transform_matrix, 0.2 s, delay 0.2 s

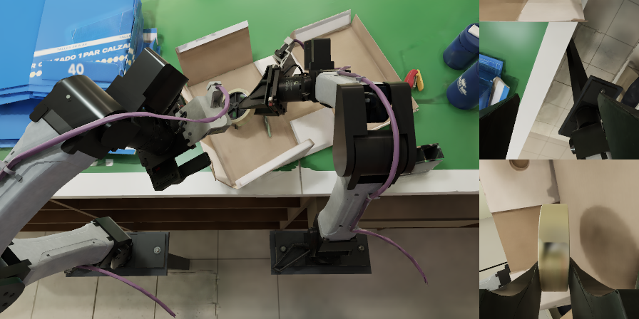R 333 -63 67, 18 88 -44, -1 -44 -90, 25. L 150 78 215, 13 -34 -93, -92 -39 1, 83. Camera -50 -43 796, 32 0 -95, -1 -100 0
right matrix: 0.983 -0.014 0.182 0.333 -0.169 -0.443 0.880 -0.063 0.068 -0.896 -0.438 0.067; gripper: 0.025
left matrix: 0.363 -0.922 0.135 0.150 -0.858 -0.387 -0.338 0.078 0.364 0.007 -0.932 0.215; gripper: 0.083

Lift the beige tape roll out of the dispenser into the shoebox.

right matrix: 0.987 -0.066 0.145 0.318 -0.160 -0.421 0.893 -0.055 0.002 -0.905 -0.426 0.052; gripper: 0.010
left matrix: 0.362 -0.922 0.138 0.151 -0.856 -0.388 -0.341 0.078 0.368 0.005 -0.930 0.215; gripper: 0.084
